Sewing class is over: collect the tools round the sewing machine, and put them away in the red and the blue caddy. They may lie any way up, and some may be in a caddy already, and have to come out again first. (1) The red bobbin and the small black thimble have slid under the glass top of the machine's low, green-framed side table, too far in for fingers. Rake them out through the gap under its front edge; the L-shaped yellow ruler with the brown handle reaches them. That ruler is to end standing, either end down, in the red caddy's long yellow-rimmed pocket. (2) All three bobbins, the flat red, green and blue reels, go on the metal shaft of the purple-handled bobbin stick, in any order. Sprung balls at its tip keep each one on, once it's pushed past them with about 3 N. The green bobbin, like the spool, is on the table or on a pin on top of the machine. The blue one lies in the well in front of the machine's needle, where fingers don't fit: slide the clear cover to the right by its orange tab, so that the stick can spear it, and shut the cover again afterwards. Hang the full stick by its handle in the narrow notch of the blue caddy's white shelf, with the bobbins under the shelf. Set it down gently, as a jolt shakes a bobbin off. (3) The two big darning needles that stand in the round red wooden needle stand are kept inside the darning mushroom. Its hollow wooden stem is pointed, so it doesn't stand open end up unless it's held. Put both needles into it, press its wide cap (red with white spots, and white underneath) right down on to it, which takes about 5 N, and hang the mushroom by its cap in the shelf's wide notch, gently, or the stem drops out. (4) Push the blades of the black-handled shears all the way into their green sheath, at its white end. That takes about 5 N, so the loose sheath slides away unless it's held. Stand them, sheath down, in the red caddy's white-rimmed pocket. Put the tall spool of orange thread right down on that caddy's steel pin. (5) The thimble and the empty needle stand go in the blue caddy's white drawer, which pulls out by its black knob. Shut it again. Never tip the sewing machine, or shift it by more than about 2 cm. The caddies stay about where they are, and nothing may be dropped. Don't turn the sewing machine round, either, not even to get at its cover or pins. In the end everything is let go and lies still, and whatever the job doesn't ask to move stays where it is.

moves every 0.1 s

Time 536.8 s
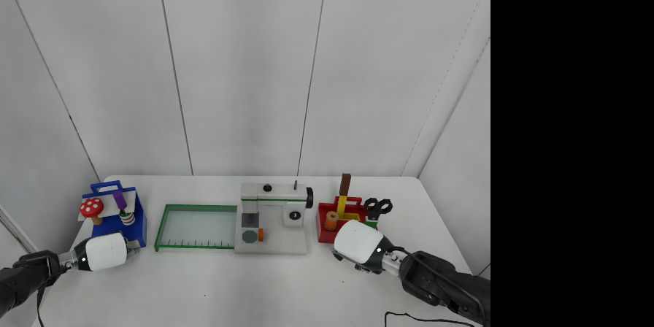C543 R565680348501600500420500560032e628624278 L406704371487577563598501520034e383635291

L502488467
L501485463
L500487467
L498487468
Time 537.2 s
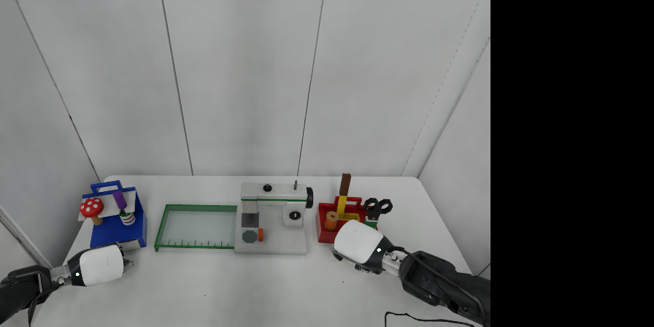C543 R565680348501600500420500560032e628624278 L409699359488576563598500519034e376628281

L499488470
L500489472
L499491477
L498493481
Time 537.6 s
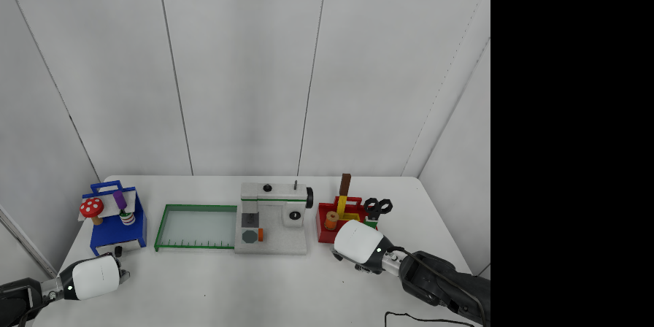C543 R565680348501600500420500560032e628624278 L410696350488576563598500519034e372623273

L498495485
L498496488
L498497490
L498498491
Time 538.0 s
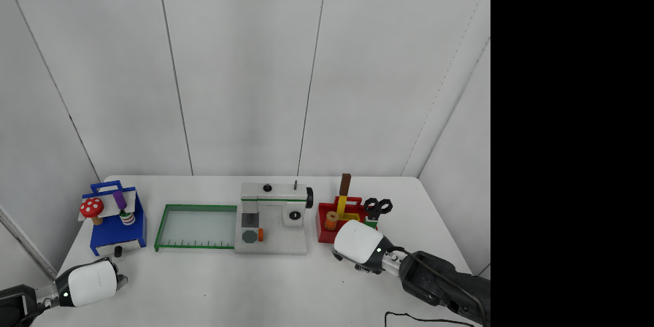C543 R565680348501600500420500560032e628624278 L411694345488576563598499520034e371620270

L499498492
L499498491
L499498492
L498499495
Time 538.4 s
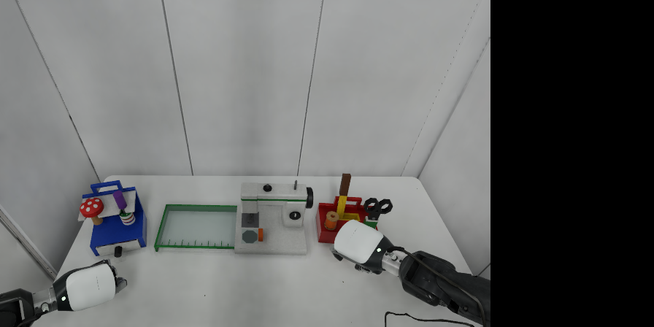C543 R565680348501600500420500560032e628624278 L411693343488576563598499520034e370619268

L498500498
L498500499
hold
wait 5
L500506512500500500462
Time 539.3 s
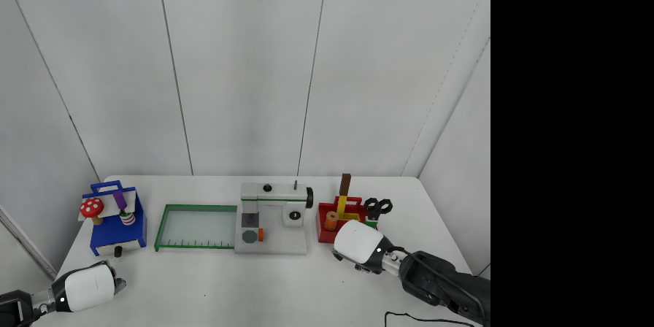C543 R565680348501600500420500560032e628624278 L410693343487576563598500521024e370619269

L500511524500501499462
L499515533500501499492
L502517536
L503512529
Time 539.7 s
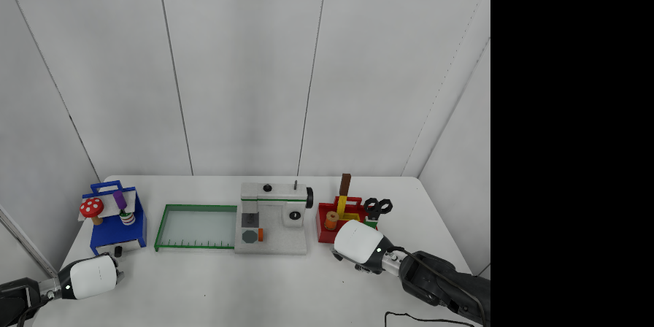C543 R565680348501600500420500560032e628624278 L407699353486577563598501521000e373625276

L504511527
L503511526
L501511525
L503508518
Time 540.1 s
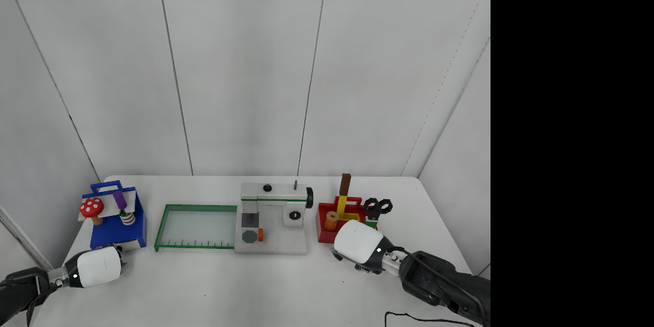C543 R565680348501600500420500560032e628624278 L406703361486576563598500521000e377631282

L503506515
L503505513
L502504513
L503503511
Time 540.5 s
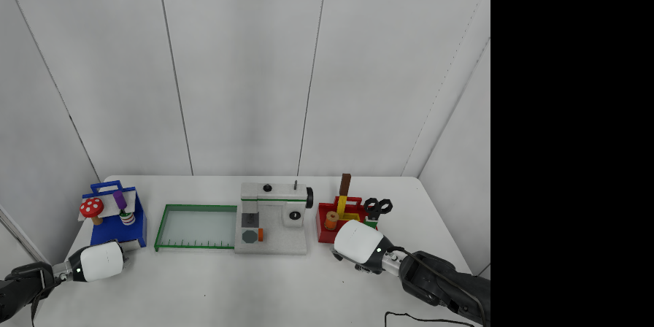C543 R565680348501600500420500560032e628624278 L406704366487576563598500521000e379634286

L503502507
L503501506
L502501507
L502500506
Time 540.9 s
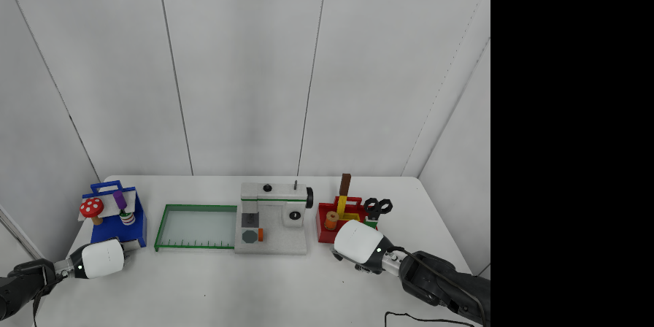C543 R565680348501600500420500560032e628624278 L405705368487576563598500521000e381635288

L502500507
L502499507
L502499506
L502499504
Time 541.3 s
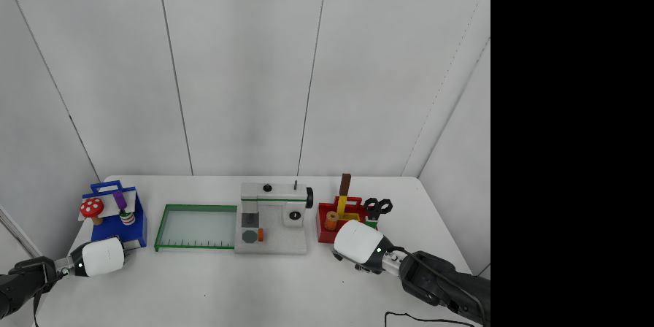C543 R565680348501600500420500560032e628624278 L405705369487577563598500520000e382636289

L503499503
L503499503
L503499503
L503499502
L502499502
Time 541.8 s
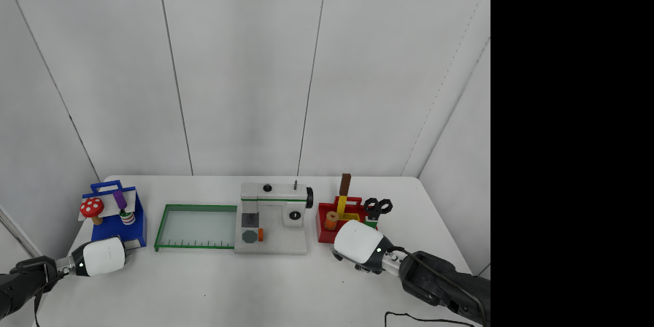C543 R565680348501600500420500560032e628624278 L406705369488577563598500520000e382636289

hold
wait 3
L501498490
L501496480
L502490469
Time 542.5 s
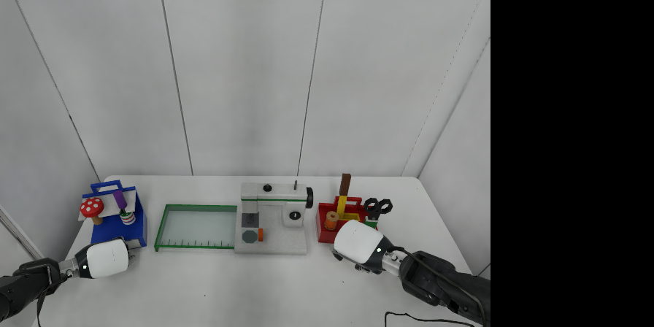C543 R565680348501600500420500560032e628624278 L409704366489576564598499518000e380634287

L499488461
L497489469
L497489472499499500540
L498489474500498501540
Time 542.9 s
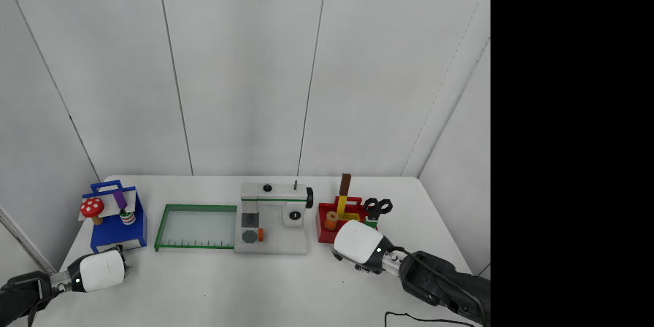C543 R565680348501600500420500560032e628624278 L411700356488576564598499519021e375628279

L499489474500499501524
L498491478499500500507
L496495486
L496497488
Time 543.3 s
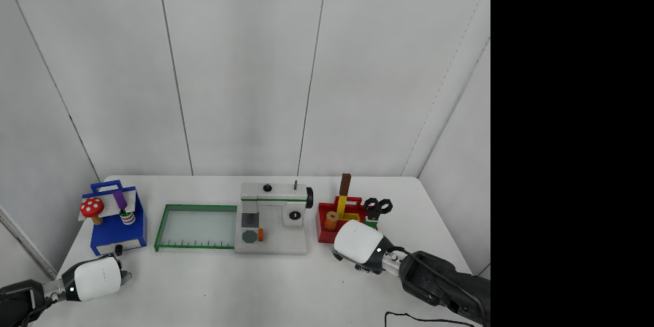C543 R565680348501600500420500560032e628624278 L411697350488576564598499519032e372624274

L498497488
L498497488
L498497489
L498497489
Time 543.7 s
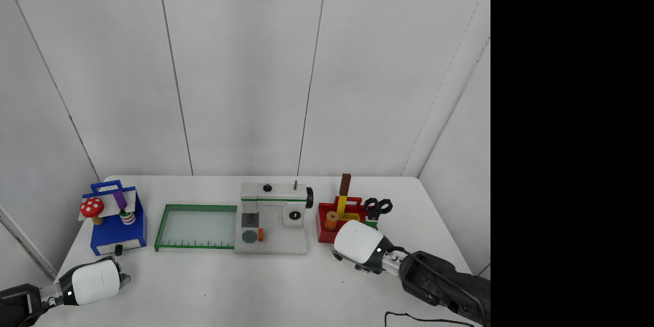C543 R565680348501600500420500560032e628624278 L412695347488576564598499519032e371622272

L498497489
L498498489
L497499492
L497501495
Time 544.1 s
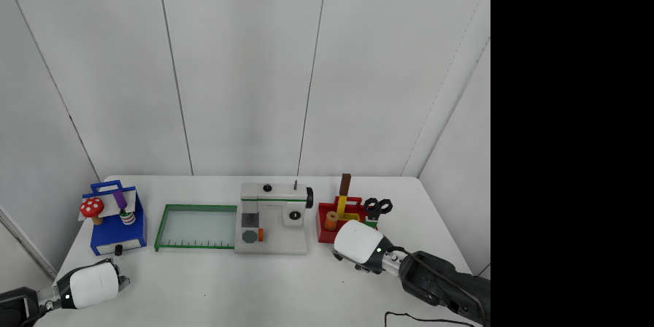C543 R565680348501600500420500560032e628624278 L412694345489576564598499519032e371620270

L497501497
L497501497
L497501496
L497501497
L498501497
L499501498
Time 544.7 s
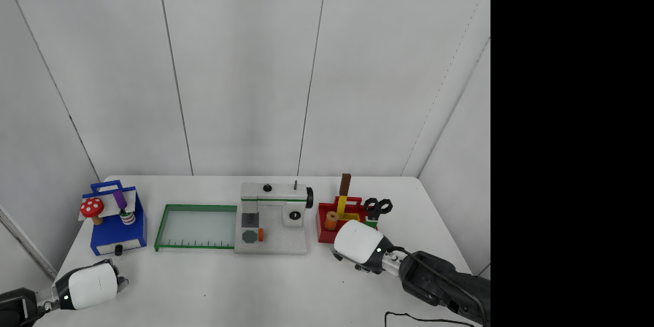C543 R565680348501600500420500560032e628624278 L412694344488576563598499520032e371620270

hold
hold
hold
hold
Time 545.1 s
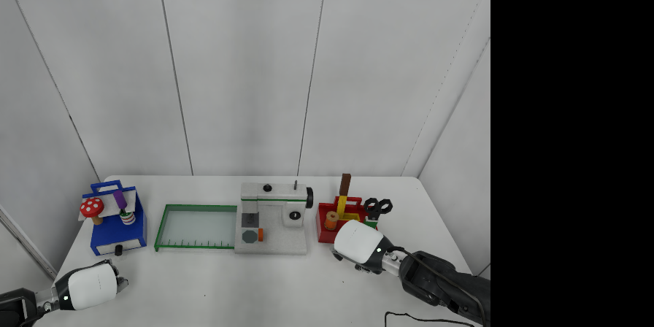C543 R565680348501600500420500560032e628624278 L411694344488576563598499520032e371620269

hold
hold
hold
hold
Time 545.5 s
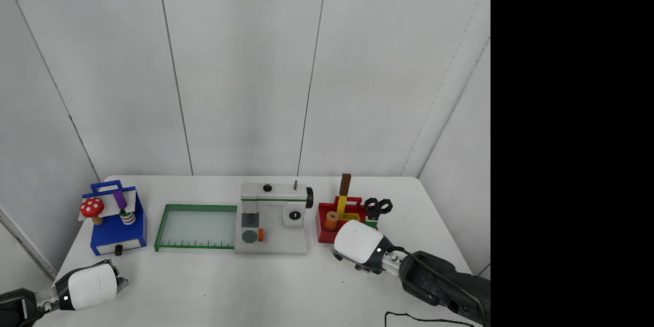C543 R565680348501600500420500560032e628624278 L411694344488576563598499520032e371620269

hold
hold
hold
hold
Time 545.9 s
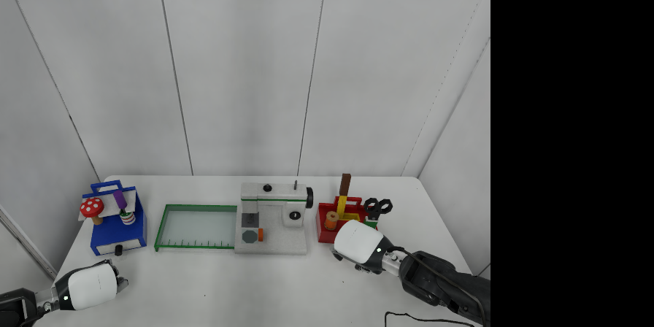C543 R565680348501600500420500560032e628624278 L411694344488576563598499520032e371620269

done
